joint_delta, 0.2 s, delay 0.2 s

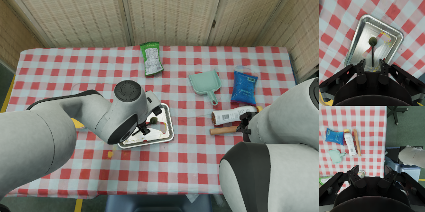R joints 0 -41 0 -153 -1 112 46, 332 -252 317, 0 -2 -100, -100 1 0, 85. L joints 6 18 -27 -137 18 152 -27, 463 55 68, 1 1 -100, -81 -58 -1, 45. Camera 235 -37 861, 37 2 -93, 1 -100 -1

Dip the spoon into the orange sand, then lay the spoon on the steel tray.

L530417457496407432568501
